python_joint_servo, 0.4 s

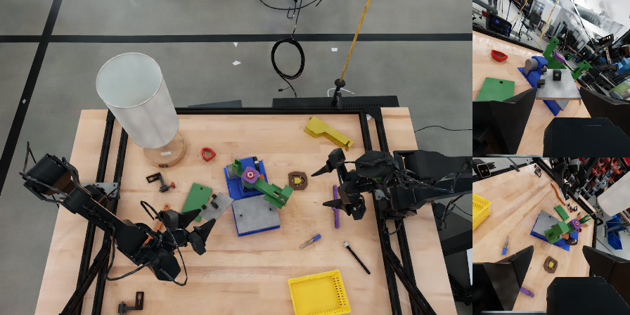R joints 1 45 40 -36 1 -38, 4 -199 213, 2 75 -66, 78 41 48, 79. L joints -36 96 35 15 -70 -79, -54 117 132, 62 -74 -25, -53 -63 57, 68. Camera -271 15 1049, 40 1 -92, 1 -100 -1
right.servo_j([0.023, 0.779, 0.700, -0.634, 0.019, -0.668])
right.gripper.move(0.079)
left.servo_j([-0.620, 1.674, 0.615, 0.262, -1.220, -1.384])
left.gripper.move(0.068)

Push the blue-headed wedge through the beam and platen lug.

right.servo_j([0.020, 0.780, 0.703, -0.634, 0.017, -0.682])
left.servo_j([-0.566, 1.941, 0.919, 0.029, -1.249, -1.332])
left.gripper.move(0.027)
